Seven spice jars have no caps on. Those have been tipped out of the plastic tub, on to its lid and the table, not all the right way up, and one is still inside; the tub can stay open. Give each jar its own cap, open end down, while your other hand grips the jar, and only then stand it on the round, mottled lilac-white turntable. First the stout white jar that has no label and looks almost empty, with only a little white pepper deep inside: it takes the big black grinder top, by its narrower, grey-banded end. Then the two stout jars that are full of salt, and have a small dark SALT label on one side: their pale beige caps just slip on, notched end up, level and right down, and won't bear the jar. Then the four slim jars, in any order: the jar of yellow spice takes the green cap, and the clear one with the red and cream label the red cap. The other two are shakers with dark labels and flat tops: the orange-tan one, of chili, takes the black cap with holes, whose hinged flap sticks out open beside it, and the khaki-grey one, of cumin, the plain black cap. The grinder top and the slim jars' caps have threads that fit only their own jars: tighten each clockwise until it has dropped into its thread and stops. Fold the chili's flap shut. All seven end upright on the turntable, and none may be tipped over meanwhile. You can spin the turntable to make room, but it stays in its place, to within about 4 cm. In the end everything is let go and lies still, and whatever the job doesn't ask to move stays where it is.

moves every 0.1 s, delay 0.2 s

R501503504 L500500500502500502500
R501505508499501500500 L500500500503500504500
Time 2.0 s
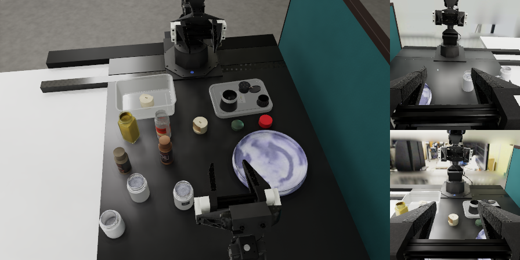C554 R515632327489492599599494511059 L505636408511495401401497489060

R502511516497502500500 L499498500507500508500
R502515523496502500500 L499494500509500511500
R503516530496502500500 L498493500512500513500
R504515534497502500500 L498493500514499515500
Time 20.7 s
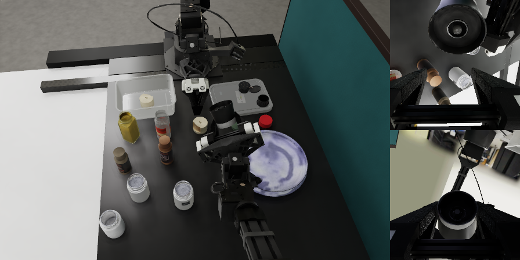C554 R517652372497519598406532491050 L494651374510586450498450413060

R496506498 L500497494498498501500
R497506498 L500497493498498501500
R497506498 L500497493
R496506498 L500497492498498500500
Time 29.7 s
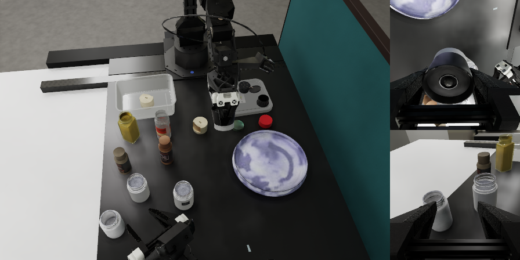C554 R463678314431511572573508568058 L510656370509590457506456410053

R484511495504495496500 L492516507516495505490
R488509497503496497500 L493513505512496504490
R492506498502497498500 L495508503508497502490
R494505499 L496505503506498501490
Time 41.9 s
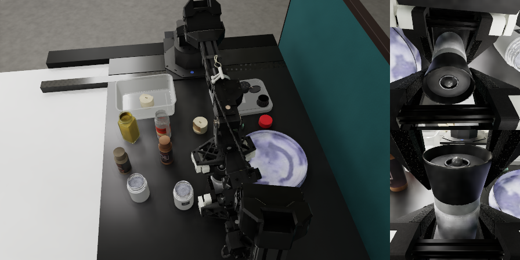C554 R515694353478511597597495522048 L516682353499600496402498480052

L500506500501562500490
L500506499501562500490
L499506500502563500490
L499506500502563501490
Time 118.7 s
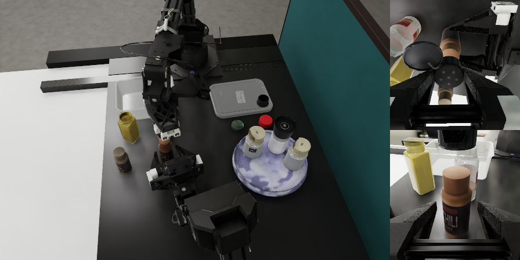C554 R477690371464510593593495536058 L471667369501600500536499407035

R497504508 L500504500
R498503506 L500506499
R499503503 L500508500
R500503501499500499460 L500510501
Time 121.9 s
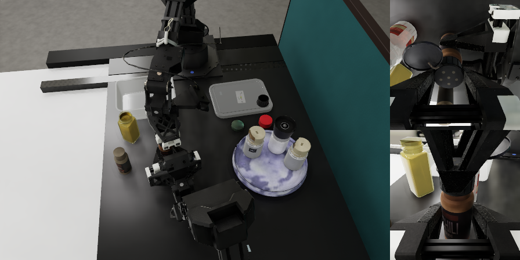C554 R476691374464510593593495536036 L471678369501600500536499407035

L500512502
L500512502502522499490
L500511502502543499490
L500511502502555499490
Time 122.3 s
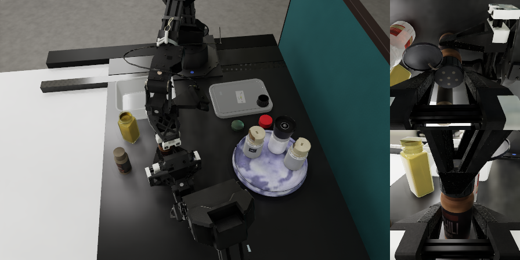C554 R476691374464510593593495536036 L471678369501600498532498405035

L500509502502558499490
L500507503502558499490
L500507503502558500490
L501507503502558499490
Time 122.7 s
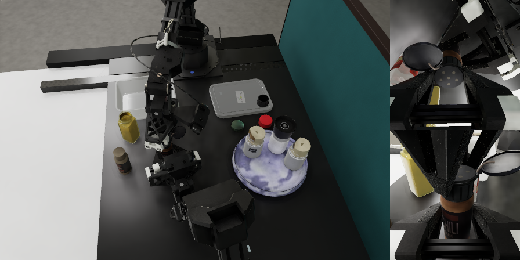C554 R476691374464510593593495536036 L472679373501600497465497406035

L500507503502558500490
L501507503502558499490
L500507503502558500490
L501507502502558500490
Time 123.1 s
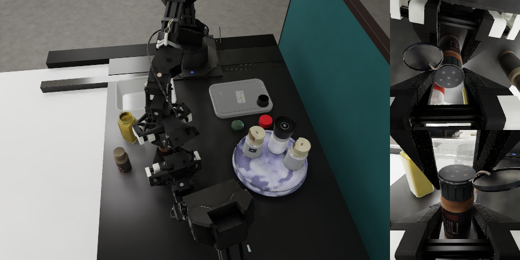C554 R476691374464510593593495536036 L476679375499600497410498456035

L500506502501559500490
L500507502502559499490
L500506503502559499490
L499506503502560499490
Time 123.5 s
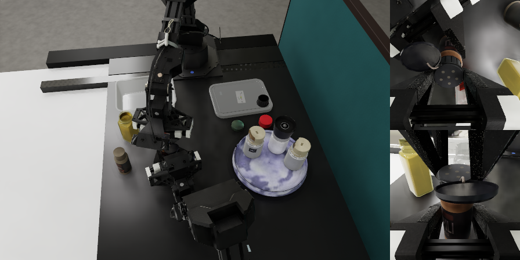C554 R476691374465511593593495536035 L481680374497600497404498529035

L499506503502560500490
L498507503502560500490
L498507503502560500490
L498506503502559500490
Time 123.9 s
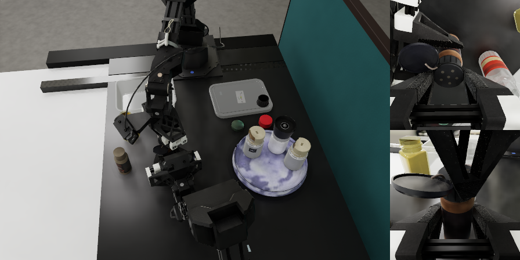C554 R476691374465511593593495536035 L484680370497600498451500587035

L497506503502559500490
L497504503502537500490
L497503503503516500490
L497501503503505500490
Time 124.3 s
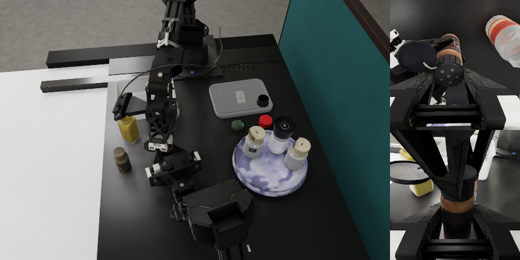C554 R476692374465511593593495536035 L483679365498600499520501598035

L497500502503503500490
L497499502502502500525
L496499502502502501525
L496494502501502501521
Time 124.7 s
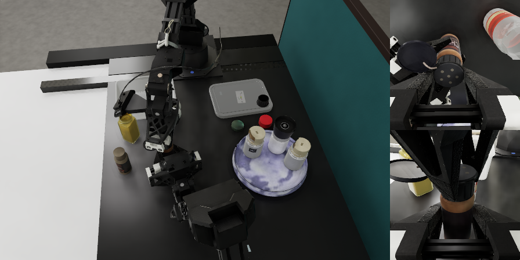C554 R477692374465511593593495536035 L483679365499600501527500596036

L497489499
R500499501500501500490 L496483497
L496479496
L497478496
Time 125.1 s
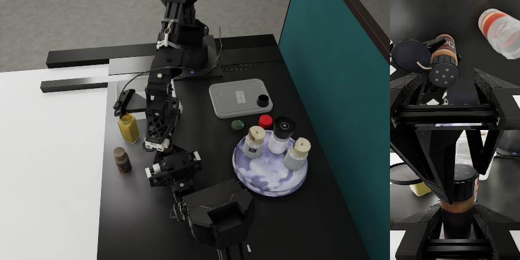C554 R476692374464511593593495536035 L483679366499600504527497596058

L498479496
L498482497497501501500
L497482496497501501500
L497481496497501501500
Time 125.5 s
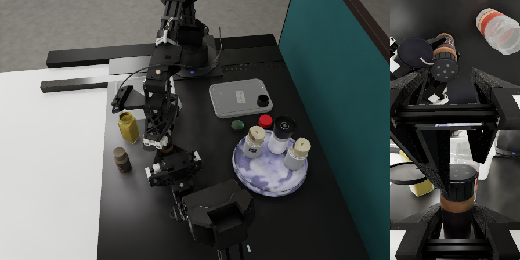C554 R476692374465511593593495536035 L482676366499600505528496596058

L498479496497501502500
L498480497497501502500
L499482496497500501500
L498485496496500501500
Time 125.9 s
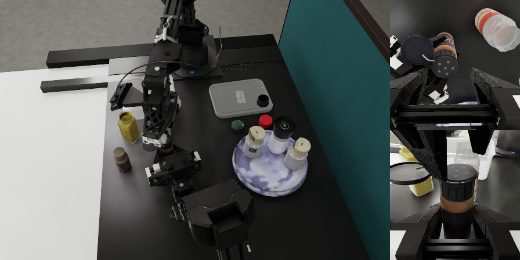C554 R476692374465511593593495536035 L482673366499600505528495596058

L498487496496501501500
L499488497497500501500
L500489497497500501500
L500489497497500501500
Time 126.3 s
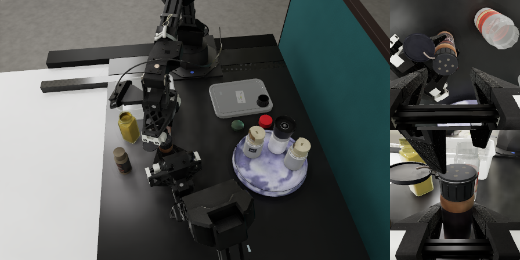C554 R476692374465511593593495536035 L482672366499600505528495596058

L499491497
L498495498
L499497499
hold
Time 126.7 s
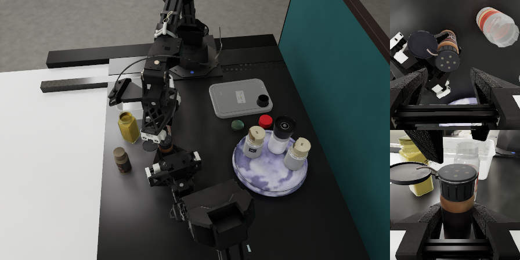C554 R476692374465511593593495536035 L482670365499600503528498596058

hold
hold
hold
L498500499500498499460
L497500498501496498460
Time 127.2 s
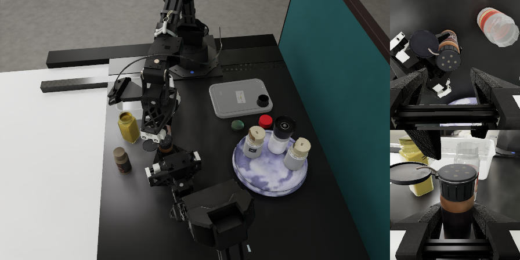C554 R476692374465511593593495536035 L482669365498600502528498596058

L494501497502490496460
L491504495504486494474
L489508494505483492489
L488508493505482491500
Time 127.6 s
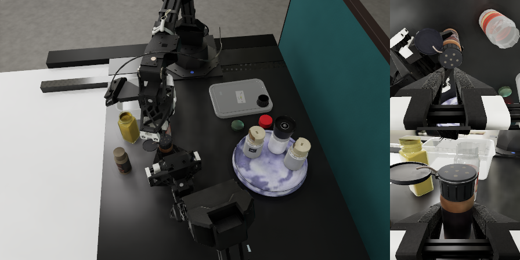C554 R476692374465511593593495536035 L481667365500600502520498598006

L487507492505481490500
L488507491505481490500
L488507492504480489500
L488506492503480489500
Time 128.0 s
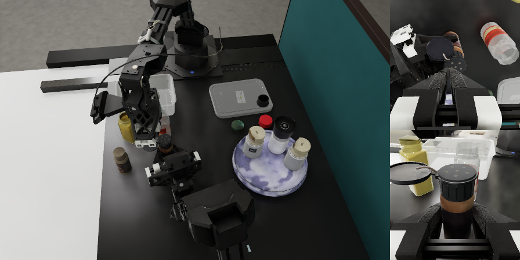C554 R476692374465511593593495536035 L477667364508599507500493600000

L488506492502481488500
L488505492502481488500
L488506492501481488500
L487507492501482488500
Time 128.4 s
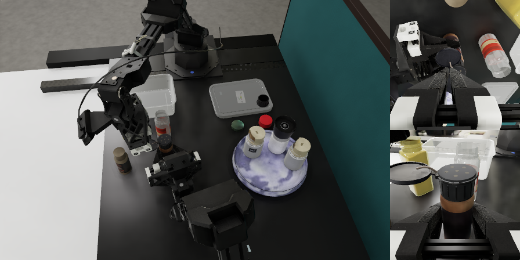C554 R476692374465511593593495536035 L472666362518597514471492595000

L487514491502486488500
L487519492501489489500
L492516497501494493500
L498509500500497496500
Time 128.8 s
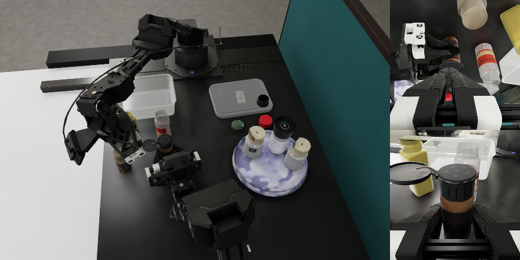C554 R476692374465511593593495536035 L467667359528594519453496588000

L502504499
L503504499
L503503499
L503503500
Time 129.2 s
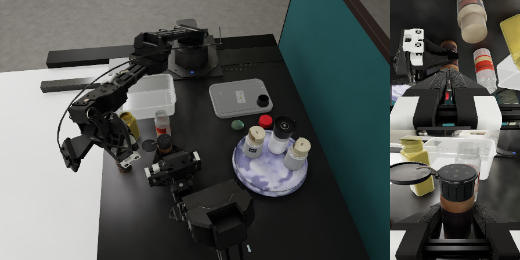C554 R476692374465511593593495536035 L464669359531593519450498587000

L503503500
L502503500
L502503501
L502503500
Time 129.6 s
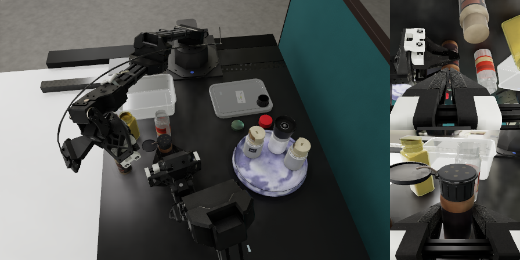C554 R476692374465511593593495536035 L465670359531593519450499586000

hold
hold
hold
hold
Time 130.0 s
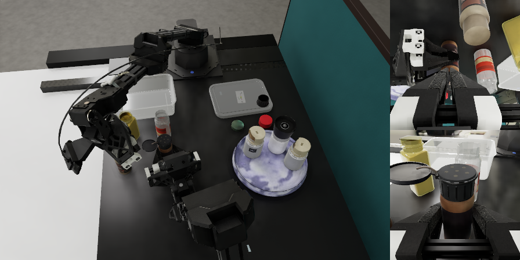C554 R476692374465511593593495536035 L465671359532592520449499586000

hold
L500498500
L499498500
L500498500
L500498500
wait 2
L500496500
L500497500
L500497500
L500497500
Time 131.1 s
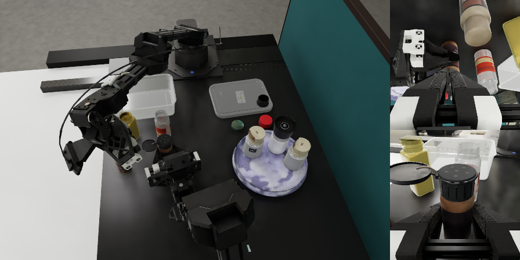C554 R476692374465511593593495536035 L465671359532592521449498586000

L500498500
hold
L500502500
L500502500
hold
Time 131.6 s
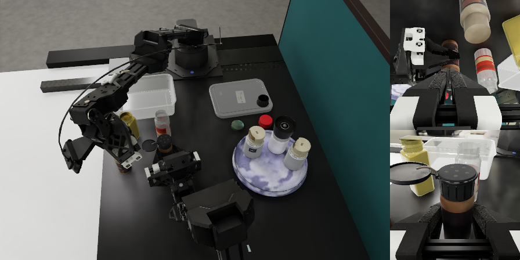C554 R476692374465511593593495536035 L465670359532593520449499586000

L500504500
L500504500
L500503500
hold
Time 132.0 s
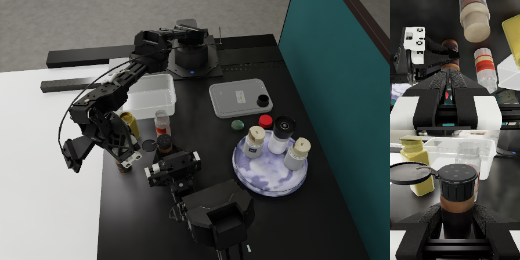C554 R476692374465511593593495536035 L465670359532593520449499586000

hold
L500503500
L500502500
hold
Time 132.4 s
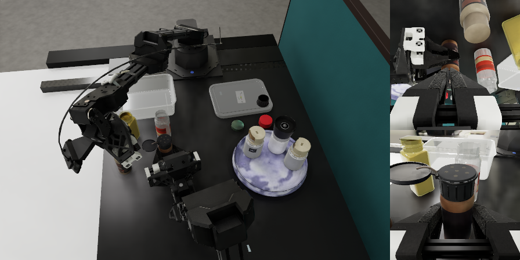C554 R476692374465511593593495536035 L465670359532593520449499586000

hold
L500497500
L500497500
L499497500
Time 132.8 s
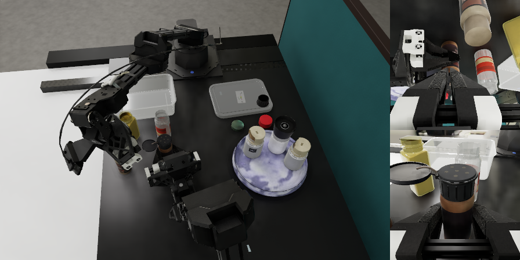C554 R476692374465511593593495536035 L465671359532592521449498586000

hold
hold
L500499500498500499500
L499499499496500498500
L498498499495500497500
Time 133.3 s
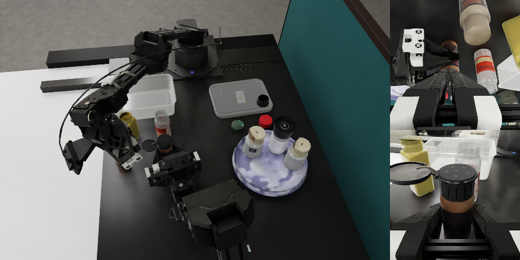C554 R476692374465511593593495536035 L465671359532592520449499586000

L498499501495500496500
L496500501493501495500
L495500500491501493500
L494501499490500492500
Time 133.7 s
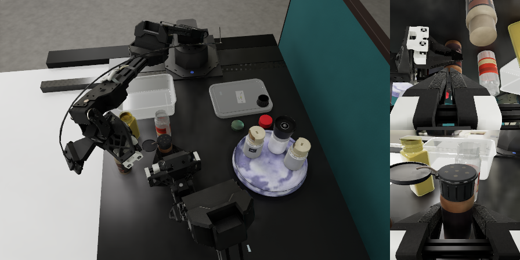C554 R476692374465511593593495536035 L466671359535592515448506585000

L494502499490500492500
L496508500494500494500
L498513500497501497500
L503518504
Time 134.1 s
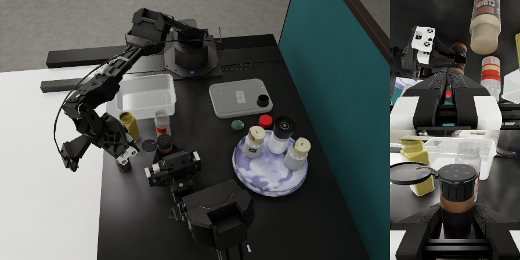C554 R476692374465511593593495536035 L464671358543590505448519583000

L508519506
L511510508
L514501509
L516490508
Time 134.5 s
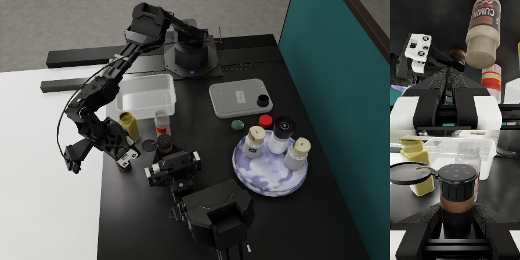C554 R476692374465511593593495536035 L464677359544590503450522584000

L515484507501499499500
L515482509504500502500
L518484511508500505500
L521489512508500511500
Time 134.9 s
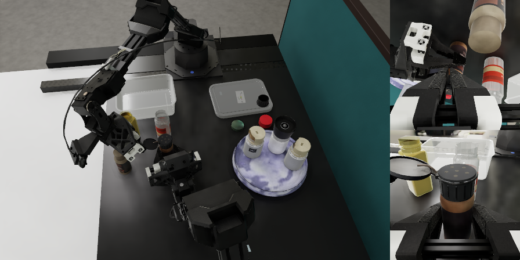C554 R477692374465511593593495535035 L468673362543590504449521584000

L523494513508500514500
L521499513504501519500
L520504513502501522500
L516508511496500522500
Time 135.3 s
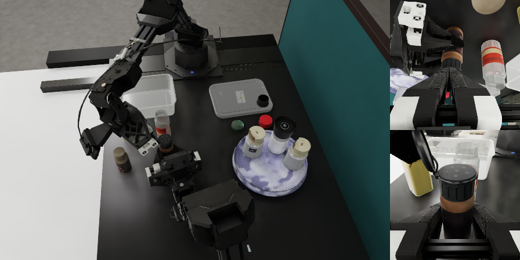C554 R476692374465511593593495535035 L475669365531594511448507585000

L514511510493500520500
L508514508493500516500
L505517507494500512500
L502518506497500508500
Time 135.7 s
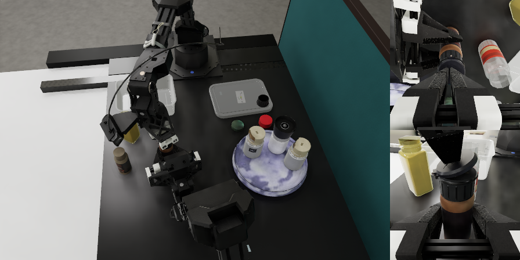C554 R476692374465511593593495535035 L482672368506600505448499585000

L501517504499500504500
L500515504
L500514504
L500508504503500501500
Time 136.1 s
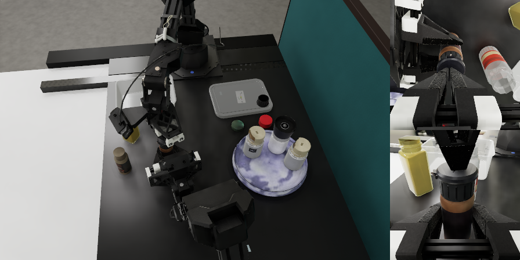C554 R476692374465511593593495535035 L483674369498600498448500585000

L500501504503500501500
L500492504503501500500
L500483502
L499483499
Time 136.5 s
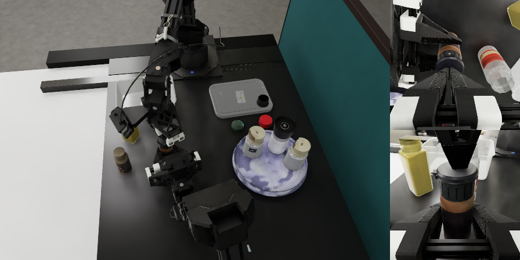C554 R476692374465511593593495536035 L483674370497600499448499585000

L499487499
R502501501 L500494499
hold
hold
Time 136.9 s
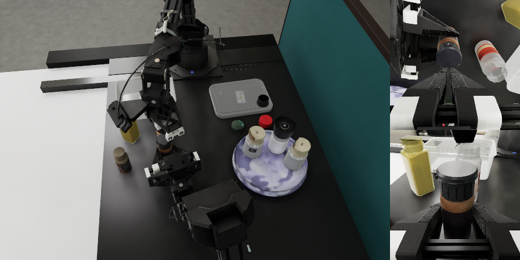C554 R476692374465511593593495536035 L483668370497600501448498585000

L499502499
L499502499
L499502499
L499502500
hold
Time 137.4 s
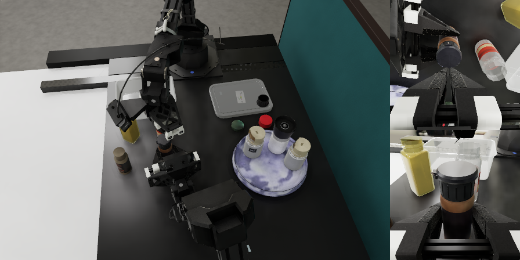C554 R476692374465511593593495536035 L483667370497600500448498586000

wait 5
L501501505501500501540
L502501509501499501540
L503498520501499501540
L505495529500499500529
L505491536500499500515
L506490540500500500506
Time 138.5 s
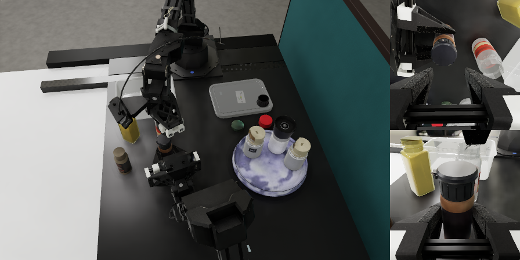C554 R476692374465511593593495536035 L483667374497600501449498586048

R501494500 L507487541
R502489500 L506486540
R508475499 L506487540
R514462497501501500490 L506488540
